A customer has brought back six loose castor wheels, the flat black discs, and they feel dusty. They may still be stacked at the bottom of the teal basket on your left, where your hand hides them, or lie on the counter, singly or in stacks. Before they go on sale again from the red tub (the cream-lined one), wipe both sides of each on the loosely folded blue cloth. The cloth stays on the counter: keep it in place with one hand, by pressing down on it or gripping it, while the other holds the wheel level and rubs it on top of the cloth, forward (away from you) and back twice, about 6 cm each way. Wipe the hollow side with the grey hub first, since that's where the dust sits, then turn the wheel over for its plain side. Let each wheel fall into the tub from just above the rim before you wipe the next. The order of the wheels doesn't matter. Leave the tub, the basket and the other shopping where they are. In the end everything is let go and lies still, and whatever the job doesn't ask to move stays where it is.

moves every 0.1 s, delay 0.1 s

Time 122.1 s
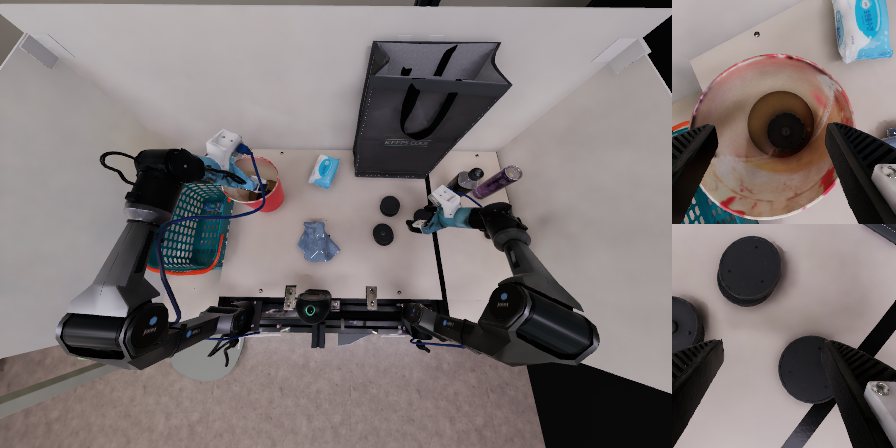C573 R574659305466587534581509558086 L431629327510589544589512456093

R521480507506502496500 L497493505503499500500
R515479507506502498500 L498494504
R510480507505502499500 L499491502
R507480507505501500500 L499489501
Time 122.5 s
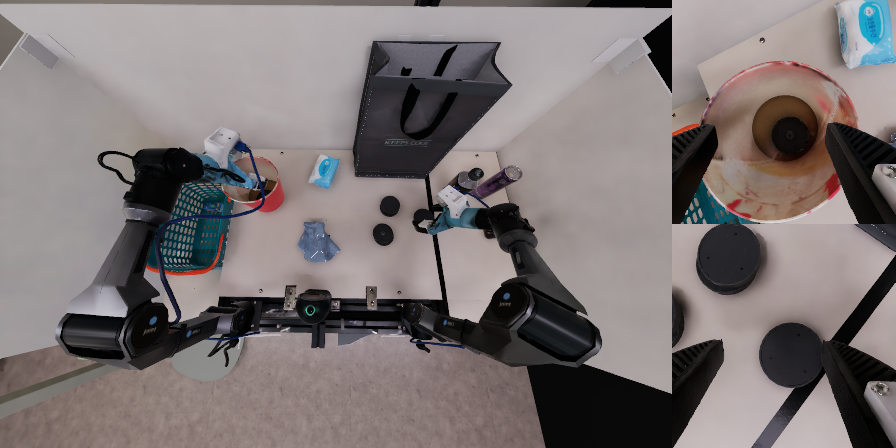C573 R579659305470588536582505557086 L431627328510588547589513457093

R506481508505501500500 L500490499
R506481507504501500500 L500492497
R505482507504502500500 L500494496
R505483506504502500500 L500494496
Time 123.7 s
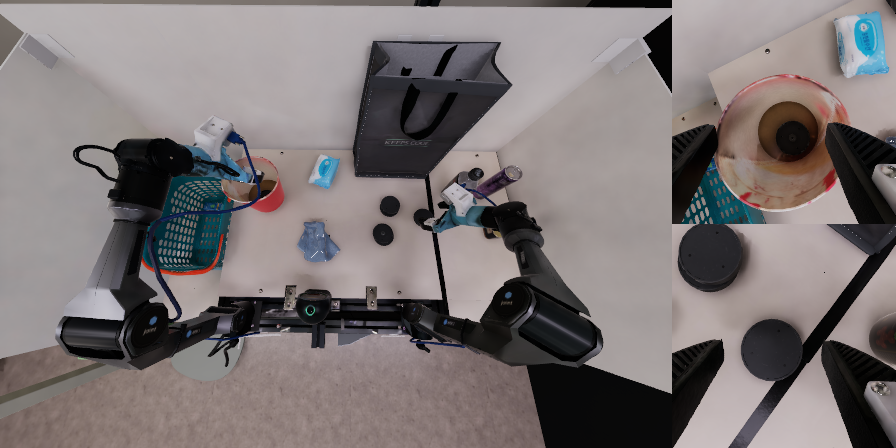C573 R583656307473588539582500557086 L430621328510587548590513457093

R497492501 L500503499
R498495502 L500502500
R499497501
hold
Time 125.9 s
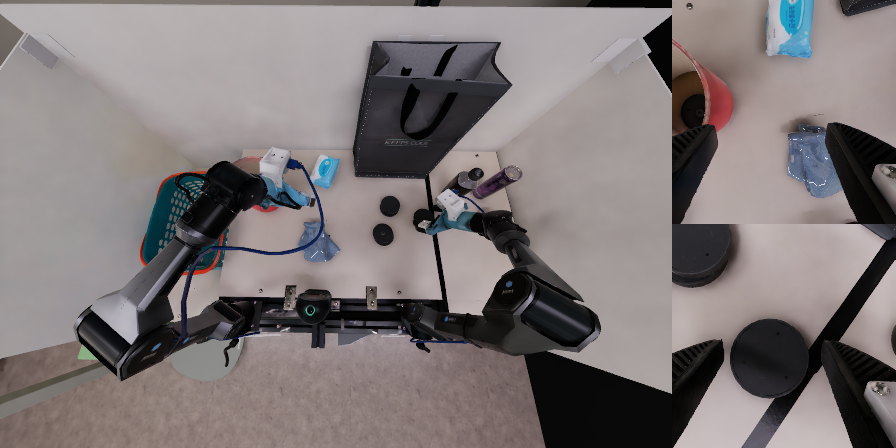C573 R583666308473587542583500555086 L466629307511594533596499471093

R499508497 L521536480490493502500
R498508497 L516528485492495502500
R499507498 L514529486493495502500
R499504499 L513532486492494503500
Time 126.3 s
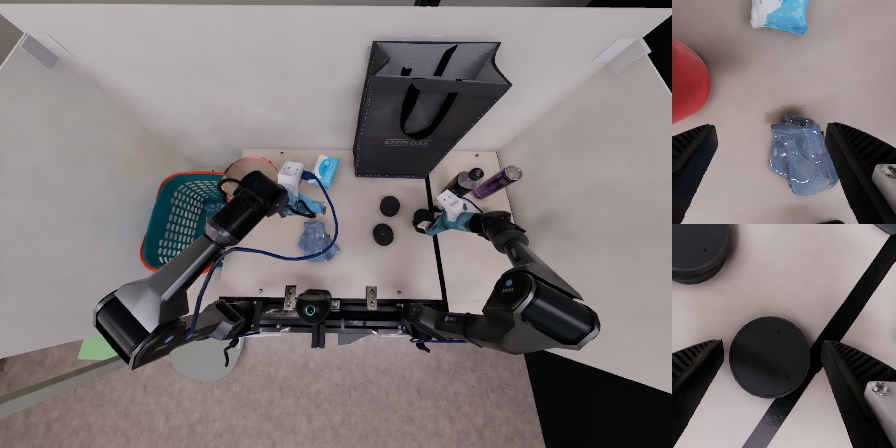C573 R583667307473587541583500555086 L472638302507597525598498478093

R499502499 L514538484491493504500
L513542485491493504500
L511544486492493504500
L509535490495495503500
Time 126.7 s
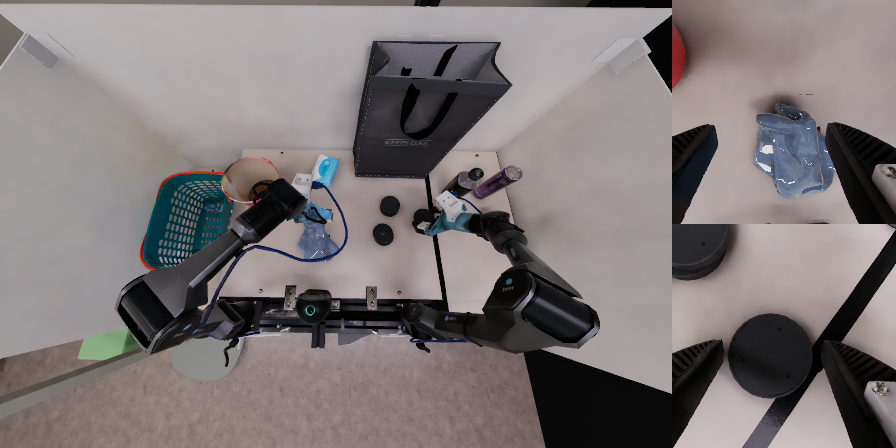C573 R583668307473587541583500556086 L476651298501599515599501486093

R500499500500500500469 L506531493498498501500
R500500500500500500469 L503529497
R499500500500500500481 L502529499
R499500500500500500483 L502528499
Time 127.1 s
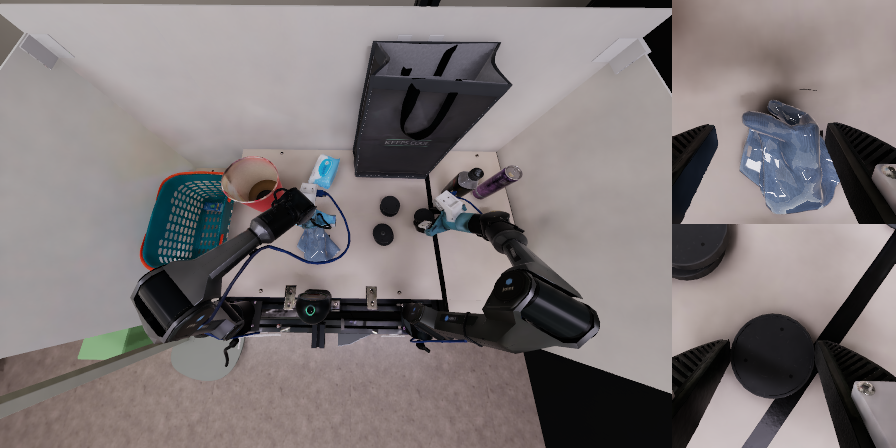C573 R583668307473587541583500556074 L477660296500599513599502489093

R499495500500500500483 L501523499
R500490500500500500483 L501519499
R499478500 L501513499
R500466500 L500510498
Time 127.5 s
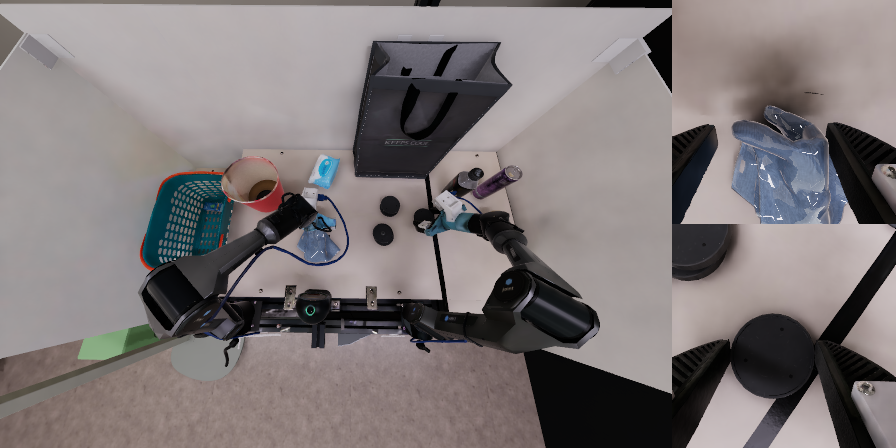C573 R582667306472588540583501555074 L477666296500599513599502489093

R501455502 L500507498500500501460
R502450502 L500505498500500501460
R501459501 L500503498500501501470
R495465500501499500490 L500503498500501501484
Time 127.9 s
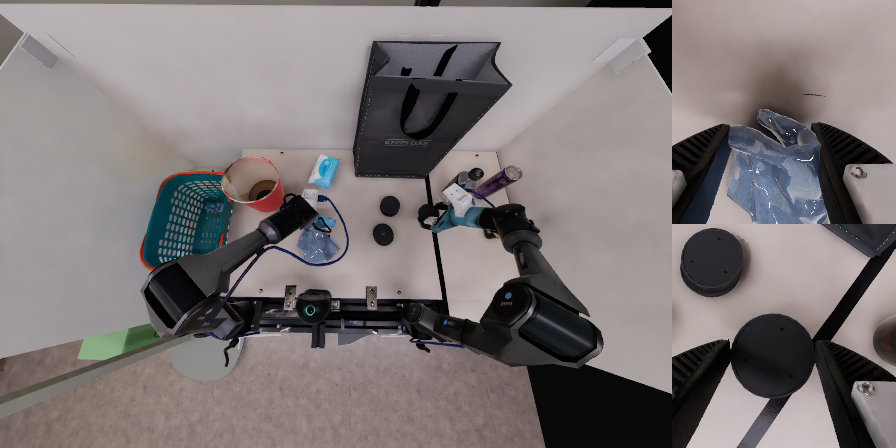C573 R582654307472587540583501556074 L477667296500599513599502490067

R489469501501498499490 L500503498500501501484
R480474502501496499490 L500503498500501501484
R475479503502495498490 L500502498
R470486503502494498490 L502503497500506500490
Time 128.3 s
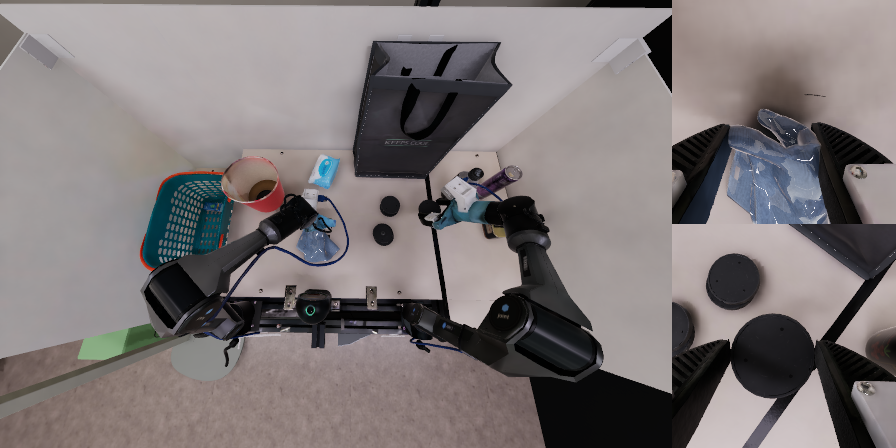C573 R576648308471587539581500559074 L477667296499599514599502490067

R467491503502494498490 L504502497500511500490
R464496502501493498490 L505502497499515500490
R464499501501493498490 L505503496499516501490
R463501501501493498490 L505503495498516501490
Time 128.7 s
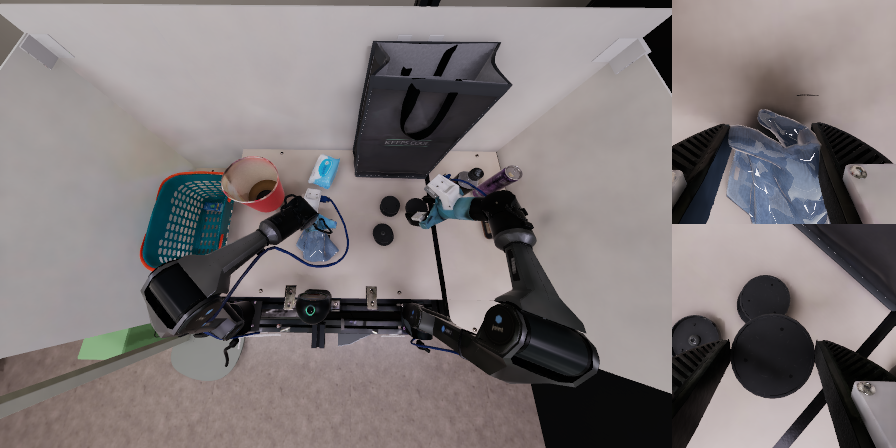C573 R563647308467588536574500567074 L478667297501599515598502478067

R462502500502493498490 L505502495498516501490
R462502498502492498490 L503503495498512501490
R462501497501491498490 L502502495499507501490
R462500495501491498490 L501503496498503500529
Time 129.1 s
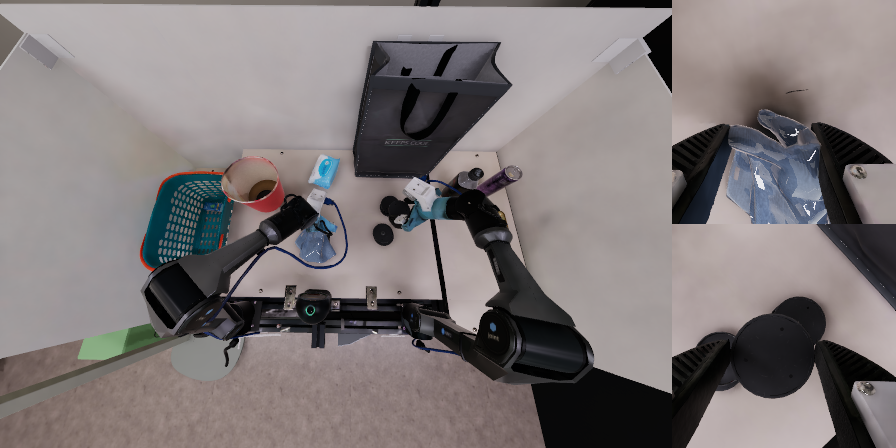C573 R549649307465588531567500575074 L479667297503599515594502466067

R462500493501491499490 L500503496498502500529
R462501491501491499490 L500502496498501500520
R463500489501491499490 L500500497
R463499487501491499490 L500492498
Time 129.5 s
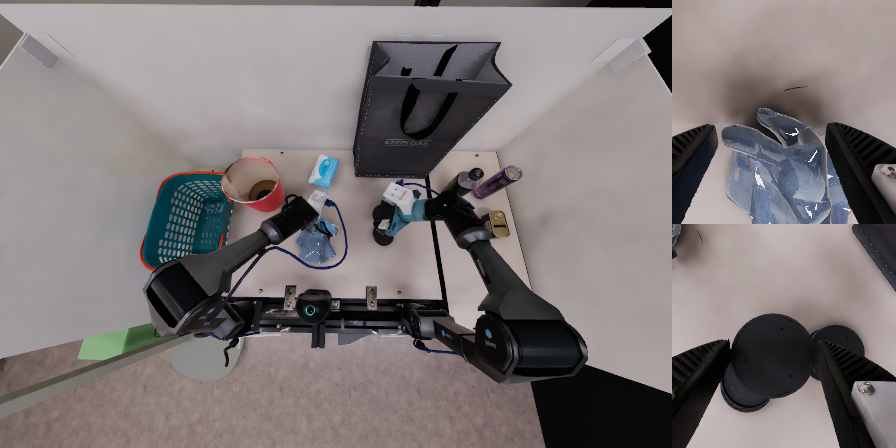C573 R535651303461589525557501582074 L479668296502599513593503464093

R464498485501491499490 L500484498
R466497484501491499490 L500470499
R468497484501492499490 L501456502
R478496489502495499490 L502461502
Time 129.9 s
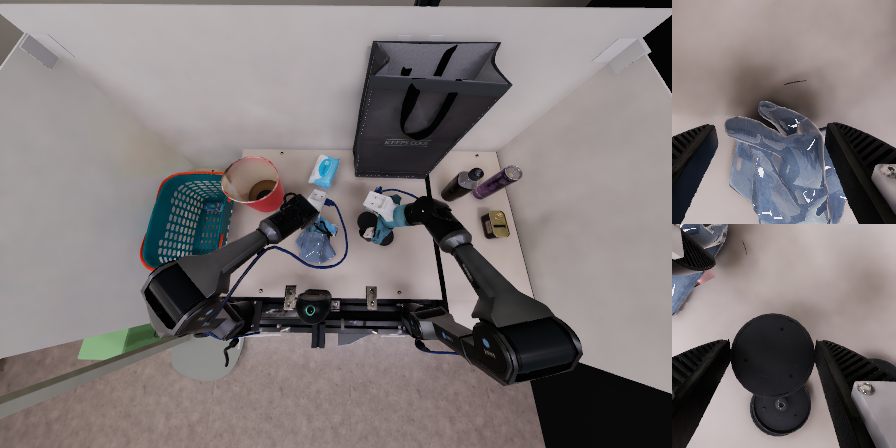C573 R523652297459589519547503588074 L479663295501599512593503464093

R478496487502494500490 L500465502501503496460
R474495484502493500490 L499467502501506493460
R470495480502492500490 L498470504501510490460
R468495476502491500490 L497471507501512487468
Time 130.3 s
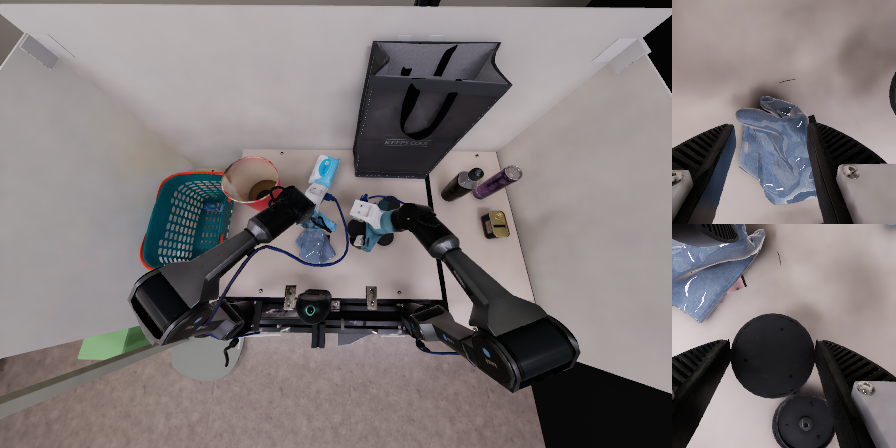C573 R514652290458590514538503592074 L479653295508599511591498459048

R470495476502491500490 L498477507501515485480
R470495475503491500490 L500482507501517483492
R471494475503492501490 L503487505503518482500
R472494475503493501490 L505491505504518481500
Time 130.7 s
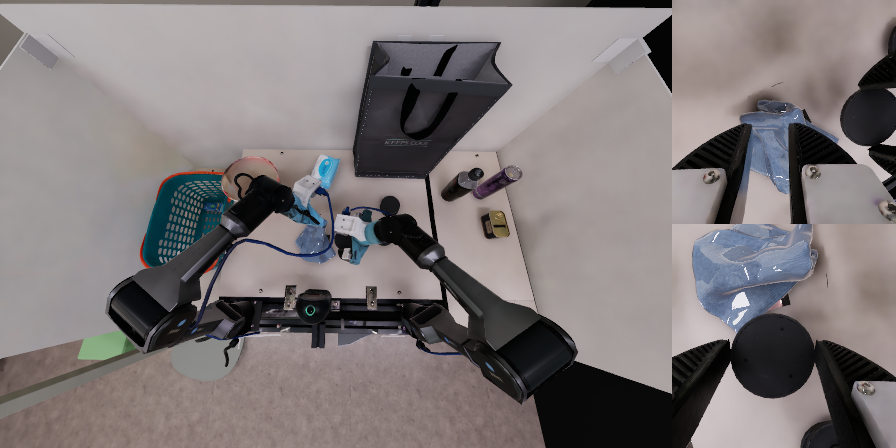C573 R503653280457590509527503596074 L478649297526596506581482444029

R474494476503493501490 L507494504504517481500
R475494478503494501490 L508496504505517481500
R484494487503496501490 L506495503504511486500
R486494489503497502490 L506498502505511487500
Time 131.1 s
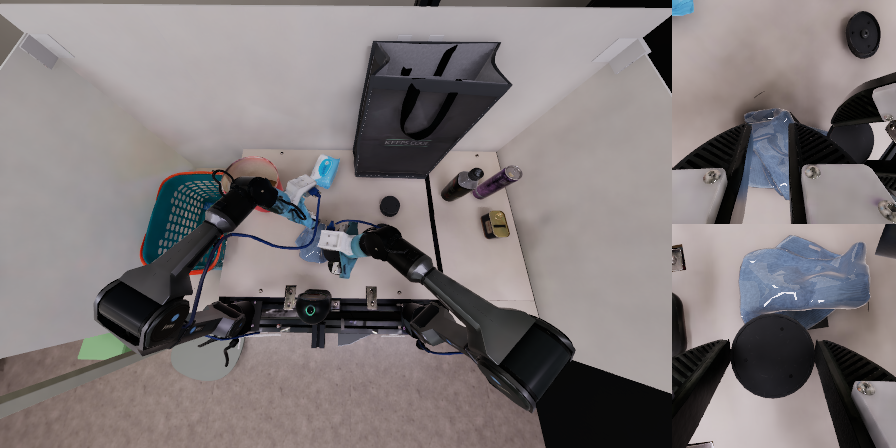C573 R495653271457590505518503598074 L480649297545589501563469429029

R487494490504497502490 L506500502505510487500
R489494492504498502490 L506500502505509488500
R490494493503498502490 L505502502505508487500
R491494494503499502490 L505504501504508487500
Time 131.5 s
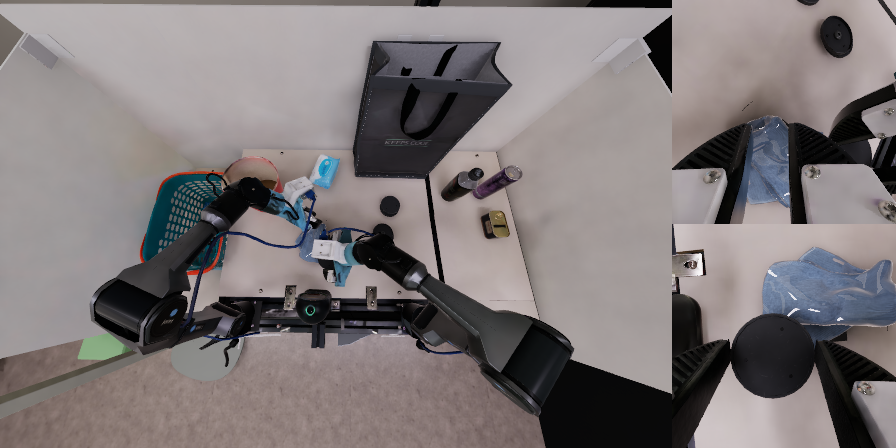C573 R491653267456590504514502599074 L482649296557582499551464422029

R492494497503499501490 L504505501504507489500
R495493500503500501490 L504505501504506490500
R497493503503500501490 L503504500504506490500
R498493505503501502490 L503505500504506490500
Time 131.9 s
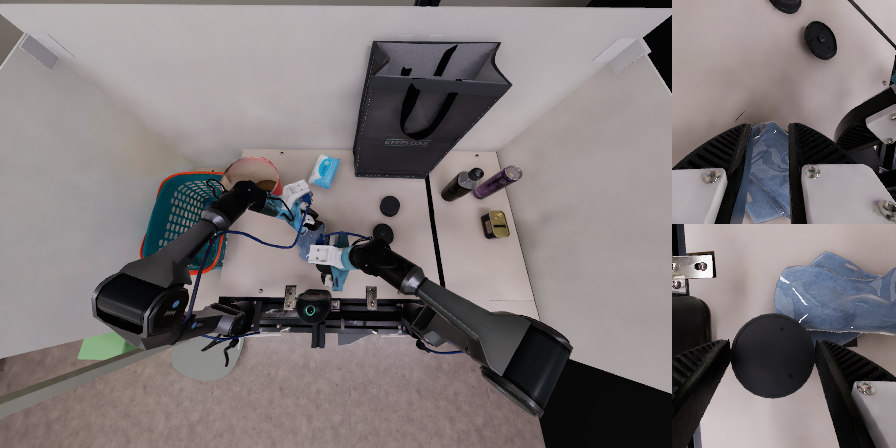C573 R490653265456590504513502599074 L483652296566575497540462417029

R498493506503501502490 L502502501502504493500
R498493506503501502490 L502502499502503493500
R498493506503501502490 L503503497502504492500
R498494505 L502502497502504493500
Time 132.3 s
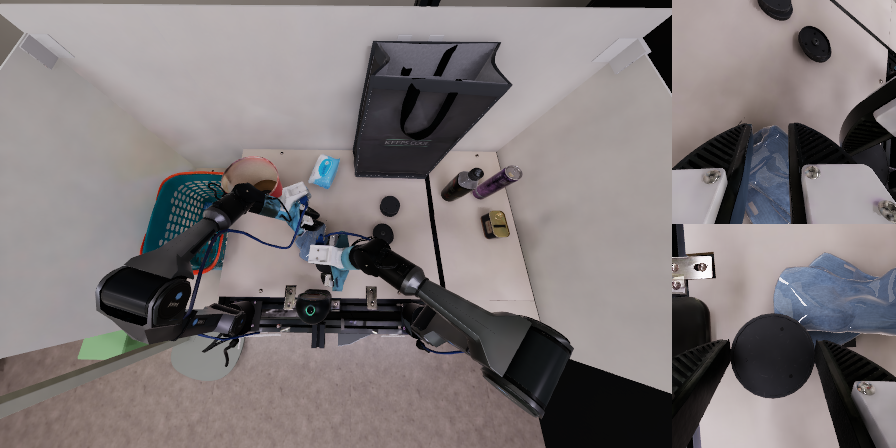C573 R490652265456589505513501599074 L484654296571570497534462414029

R499496504 L502500498501502495500
R499497503 L501498499
R499498502 L500497499
R499498501 L500497499
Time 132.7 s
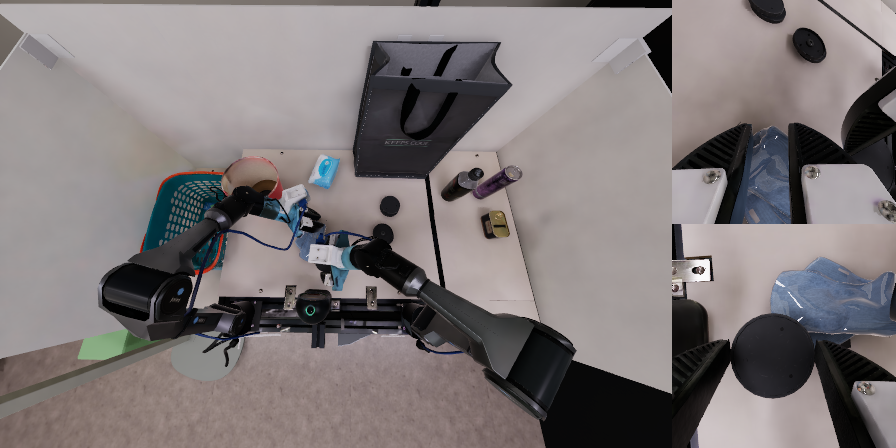C573 R490652266455589506513500599074 L484655296573568496531462413029

R499499501 L500497499
L500497499
L500498499
hold
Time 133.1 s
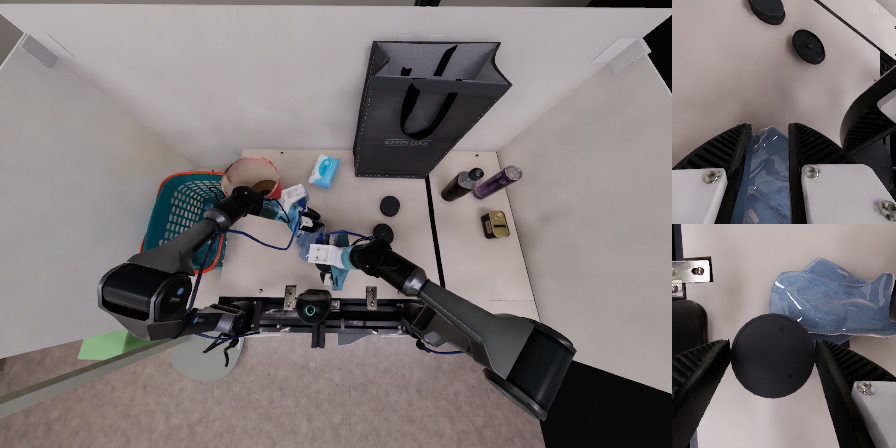C573 R490651266455589506513500599074 L484654296574567496531461413029

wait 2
R501500502 L498499502499499501500
R503500504 L495499504
R503505504 L495505503
R502510502 L496511503
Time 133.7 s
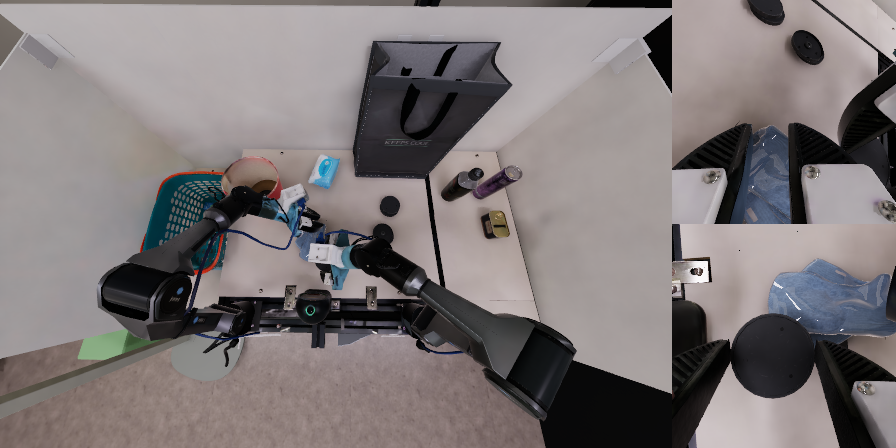C573 R490651267455589507513499599074 L484654296574567496531460414029

R502515500 L498516502
R503519498 L499518502
R503518498497500498490 L499514503
R503516498497500498490 L499511504
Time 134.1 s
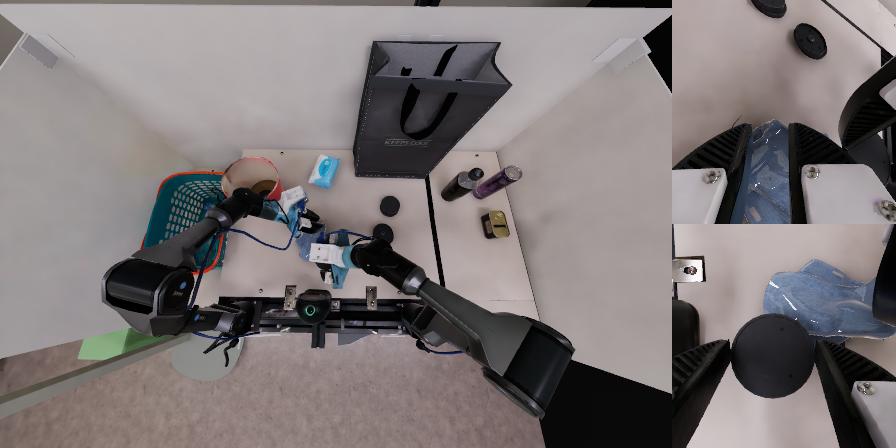C573 R490654267454588508513498599074 L483658295574567495530460414029

R503515498497500499490 L499510504
R503515498 L499510503
R503516498 L499511503
R504515497498501498490 L498512502
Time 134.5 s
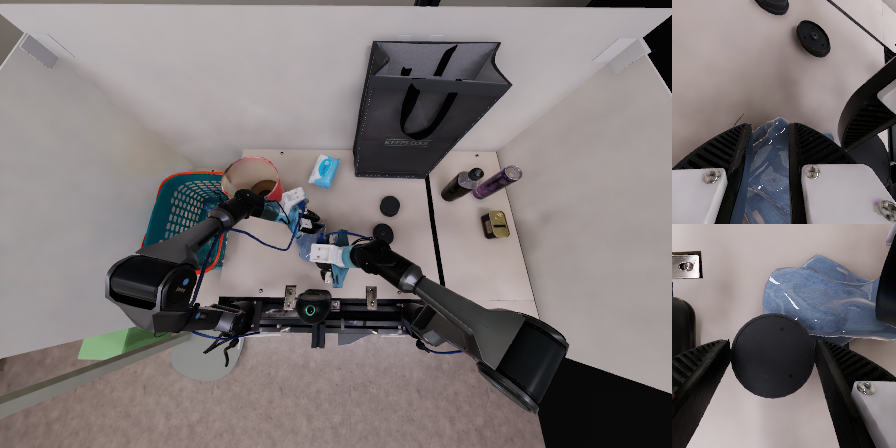C573 R489656267453588507512498599074 L484660296574567495530460413029

R504514497498501498490 L498511502
R504512497497501498490 L498510501
R503510496497500498490 L498510501
R503509496497500499490 L497510501
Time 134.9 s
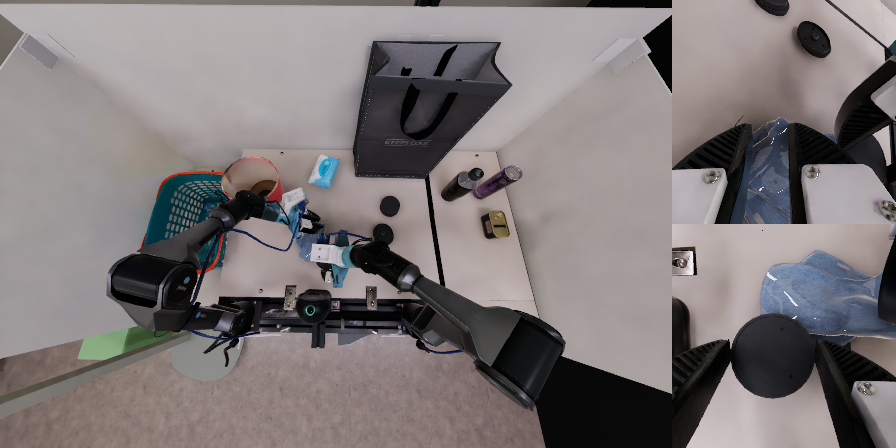C573 R490658268454588508513498599074 L484660296575566496530460413029

R503508496 L497510501
R503508496 L497510501
R504508497498501498490 L497510502
R504507498 L497509502
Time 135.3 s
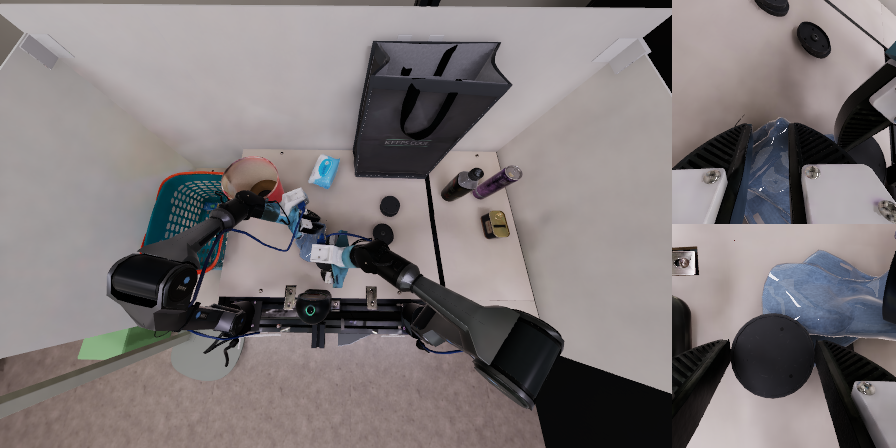C573 R490658267454588507513499599074 L484660296575566496530460413029

R503505499 L497508501
R502503499 L497508501
R501503499 L498507500
R501502499 L498507500
R501502499 L498507500
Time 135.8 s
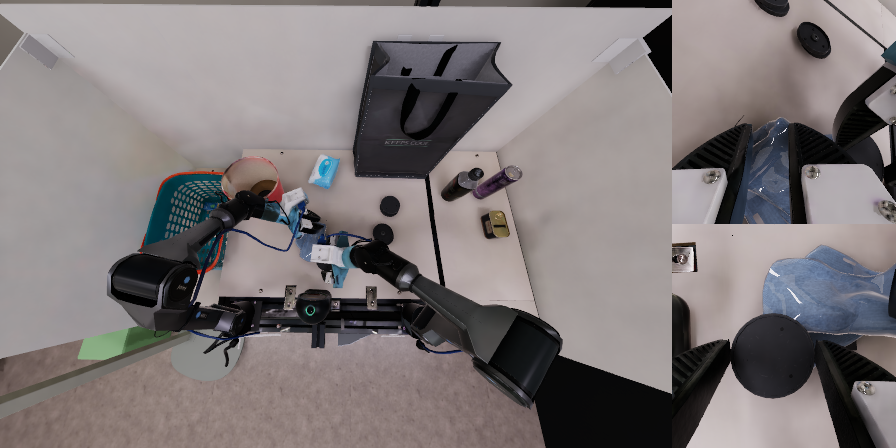C573 R490659267454589507513499599074 L484660296575566496530460413029

R501502499 L497507501
R501502499 L497507501
R501502499 L497507501
R501502499 L497507500
L498507500
L498507500
L497507501
L497507501
R503499509 L497507501
R505497518 L498507500
R507494532 L498507500
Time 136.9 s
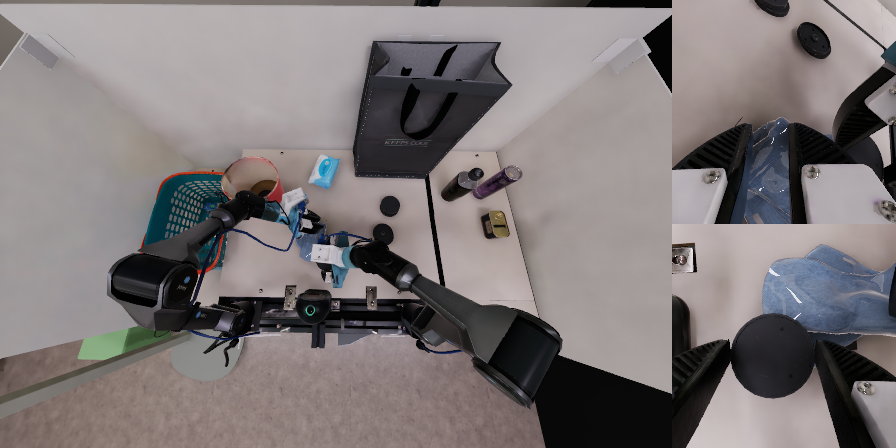C573 R490659267454589505512500599074 L484660296576565496531460414029

R509492544 L497507500
R506492539 L497506500
R503492536502503502490 L497507499
R500490531503501503490 L497507499
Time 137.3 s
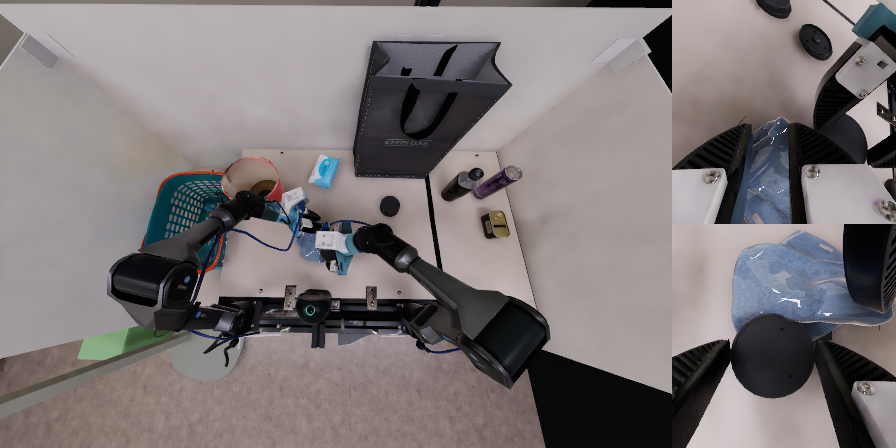C573 R494660277457590503514503599074 L484660296576565497531460414029

R495489513503500503490 L497506499
R491488495503499504490 L497506499
R487491478503500504490 L497507499
R486494467503500504490 L497506499
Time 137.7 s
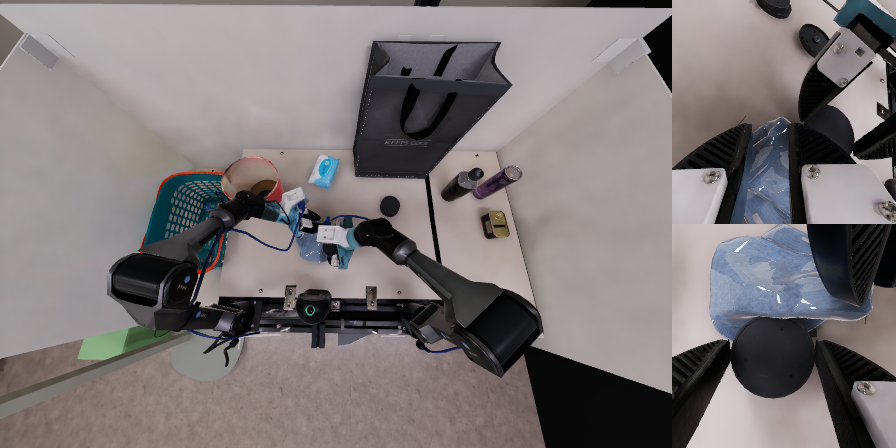C573 R494661277457590504513502599074 L484660296576565497531460414029

R487492475502500504490 L497506499
R488491477501499504490 L497507499
R489490477501498503490 L497507500
R492489492501499503490 L497507500
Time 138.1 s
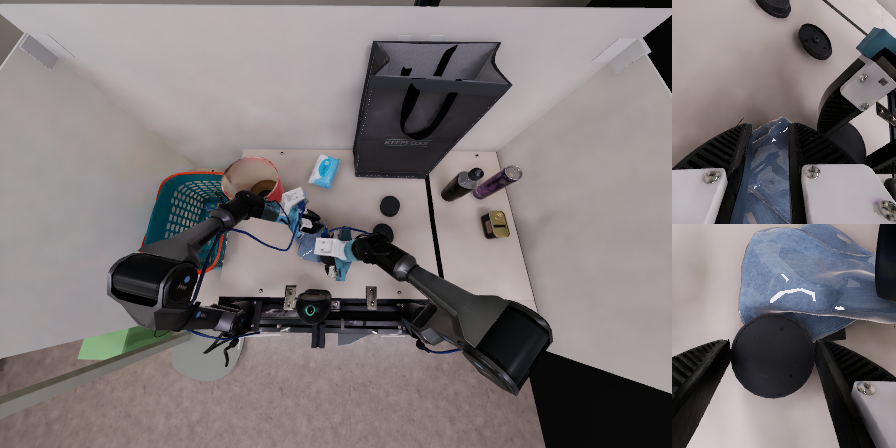C573 R492662270457590506514500599074 L484660296576565496531460414029

R495487509501499503490 L497506499
R499484527501499503490 L497506499
R500481539501499503490 L497507499
R498481533501500504490 L497507499
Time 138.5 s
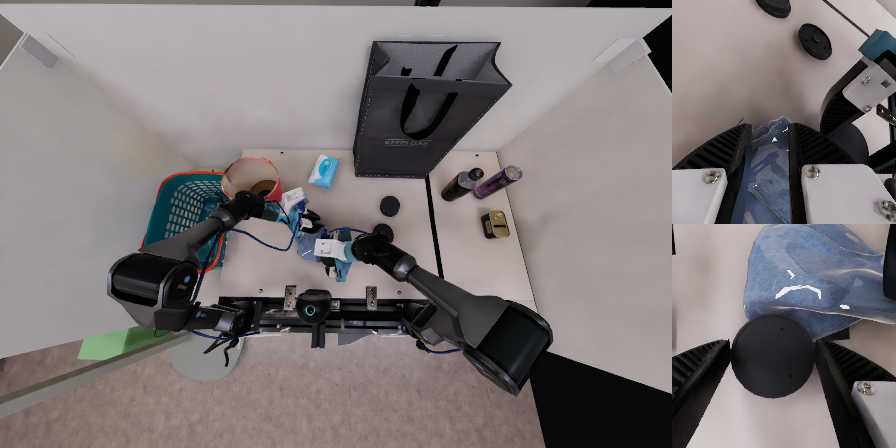C573 R493661274458590505513501599074 L484660296576565496531460414029

R497483526502500504490 L498506500
R497486522501499504490 L498506500
R494489506501499503490 L497506499
R491490492501499503490 L498506499
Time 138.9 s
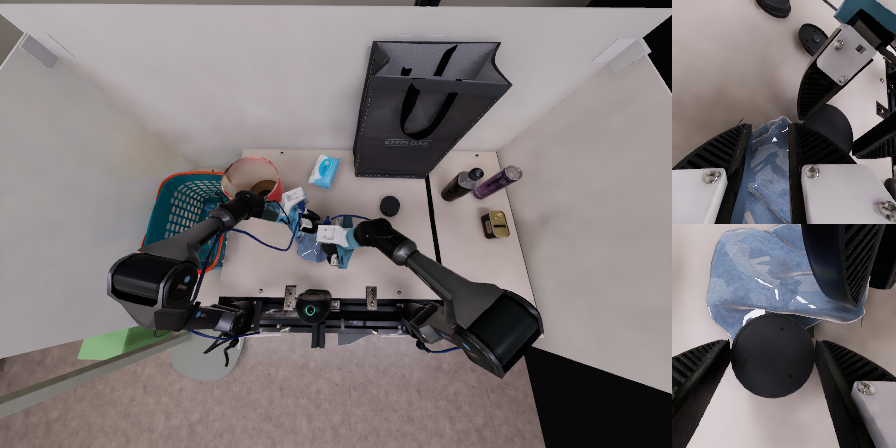C573 R495660281457590505514501599074 L484660296576565496531460414029

R488492475501500504490 L498506500
R486494465502500504490 L498506500
R488492475502501504490 L497506499
R488489483502501504490 L497506499
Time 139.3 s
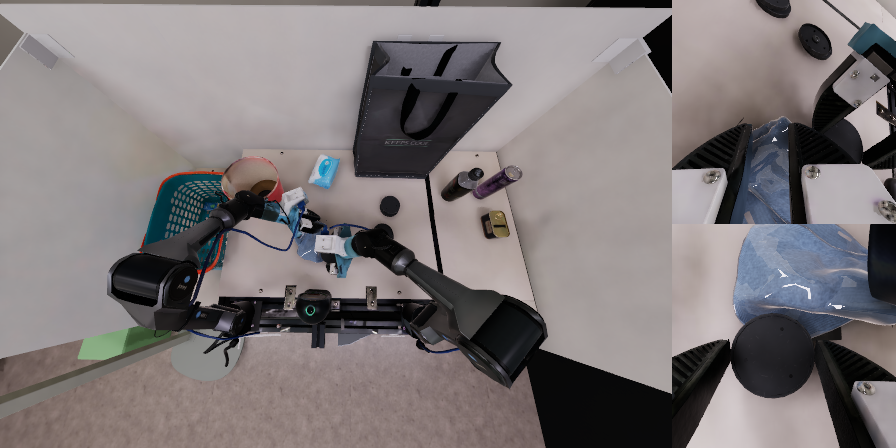C573 R493663270458591503512502599074 L484660296576565496531460414029

R489488485502501504490 L498506500
R493482488502500504490 L498506500
R496476492502500504490 L498506500
R497469496502499504490 L499503499
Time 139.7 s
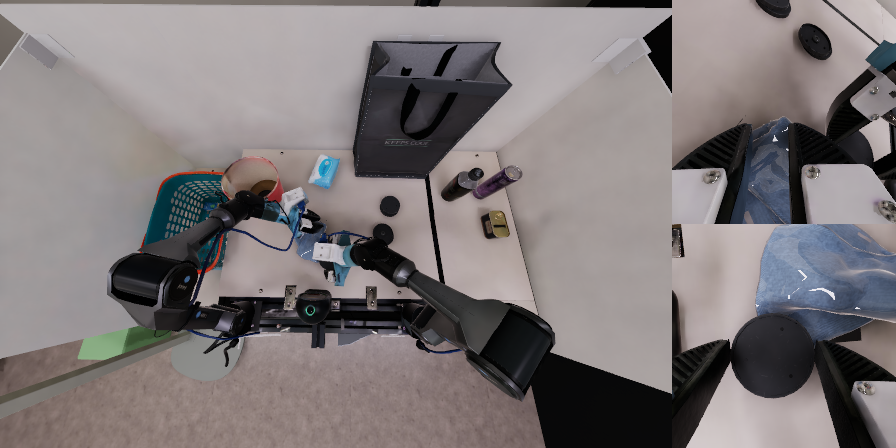C573 R492661267457590505514501599074 L484660296576565496531460414029

R497464500502499503490 L500500498
R495460501502499503490 L501493499
R494457503502500504490 L501486500
R494459503502500504490 L502477503
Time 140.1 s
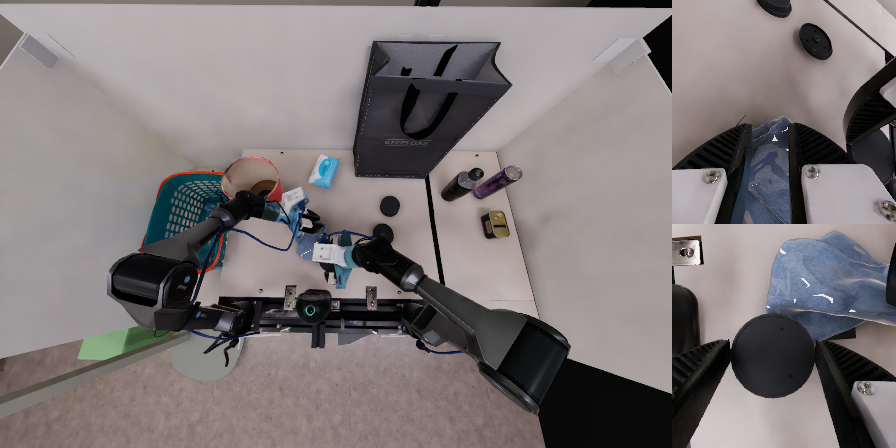C573 R492654266457590505513501599074 L484660296575567496532459414029

R495462502502500503490 L503468506
R491465502499503506490 L505459506502498497540
R487466502496507509490 L509451503502497493540
R482465502493512512490 L512446500502496489540
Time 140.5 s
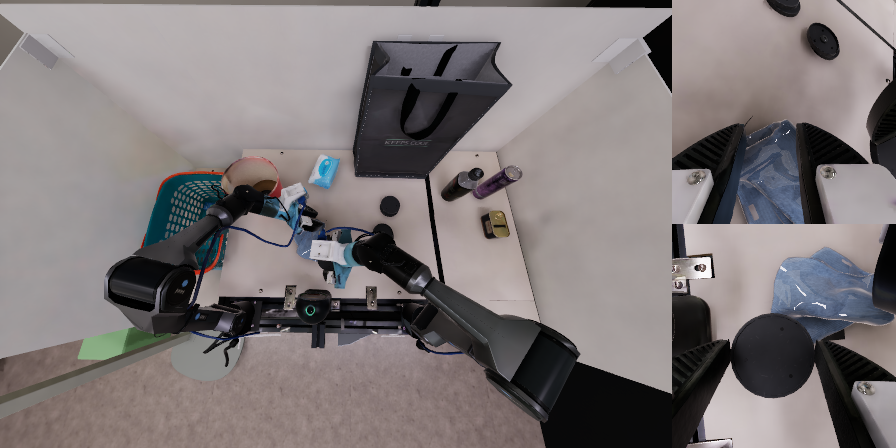C573 R491647267456590504516504599074 L483656299572569499536461415061

R479464504490516514490 L512444500502494488533
R477462505489518516490 L510441501501492487520
R477461506488518516490 L507440501501490486508
R477460507487518517490 L501441502501489486500
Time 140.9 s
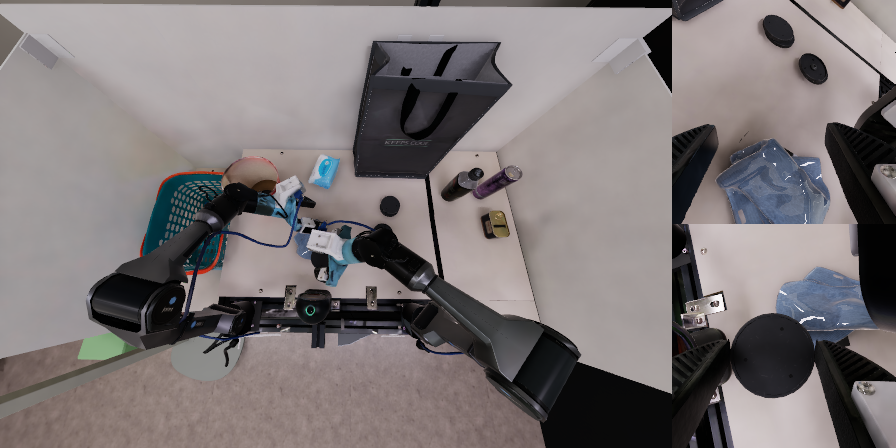C573 R486642267447585502533518593074 L485644300577563506540459418093

R478458508487518517490 L496442502501488487500
R479458508486518517490 L492445503500488487500
R479458508486517516490 L489448503500488487500
R480456509486516517490 L489450503500488487500
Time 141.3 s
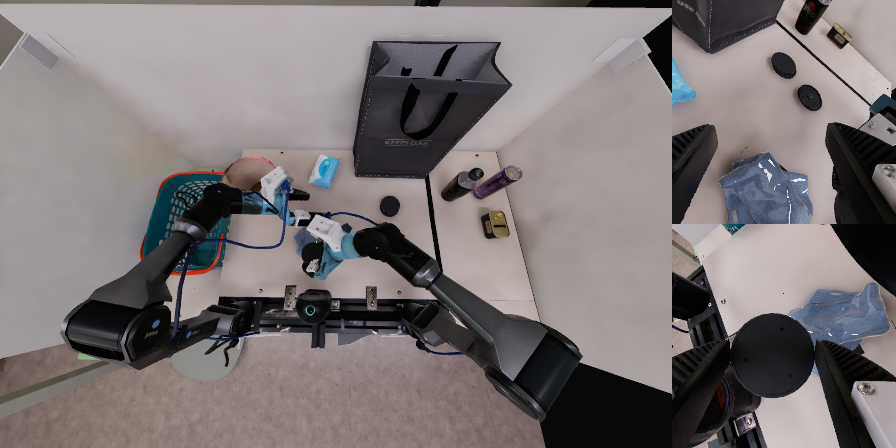C573 R481634270437577502547537580074 L481632304581556519548456424094

R481456509486516517490 L489451502500488487500
R482455510485515517490 L491451500500489486500
R483454510485515517490 L492451499500490486500
R484452511486514517490 L494450496500490486500
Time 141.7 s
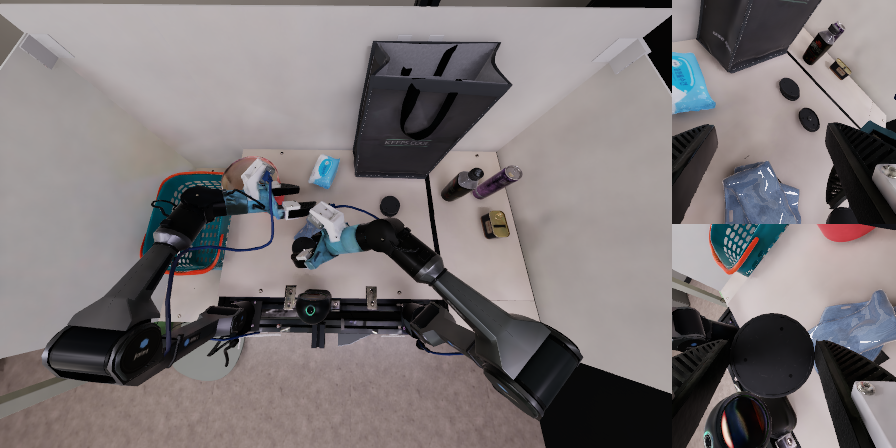C573 R477625273427568502554556562074 L477623307582549531555450433094

R485451510486513517490 L495449494501491486500
R486451510486512517490 L495448492501491485500
R487450510485512518490 L494447492502492485500
R489449510485511518490 L493445490503492484500
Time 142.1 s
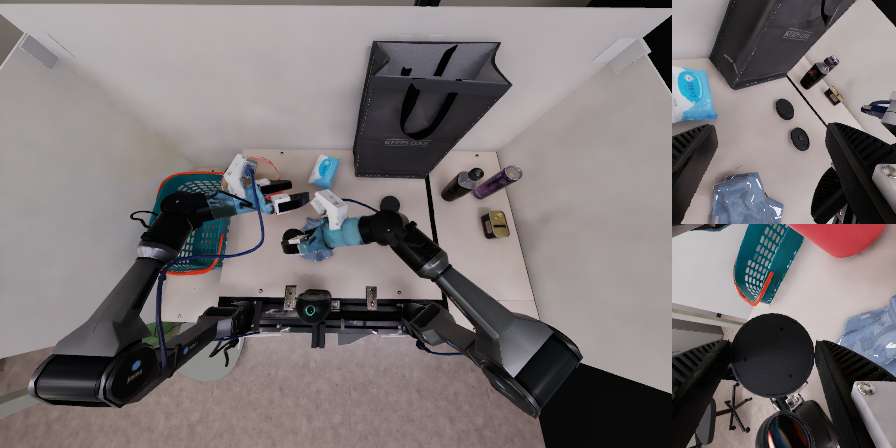C573 R473616276418558504554573542074 L474612307582540540557443441094

R490448510485511518490 L493443489504492484500
R492447510485510519490 L493441486504492484500
R493447510484509519490 L492440485504493483500
R495446510484509519490 L491438484505493483500
